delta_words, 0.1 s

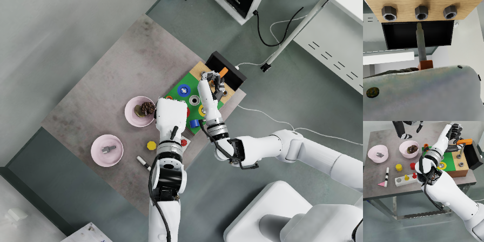R 127 830 286, 47 48 74, -80 -12 59, 16, tips -38 130 188, -45 167 207, -50 121 152, -70 125 143, -91 131 136. L -13 762 133, 11 98 17, 13 -18 98, 24, tips 22 98 202, 22 159 213, 33 118 159, 55 122 155, 77 127 151. Camera 1001, 0 99 16, 100 0 0

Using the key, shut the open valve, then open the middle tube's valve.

R left 7 away 4 cw 1 close 16t500500500i500499500 L right 0 open 6t500500500i500500500
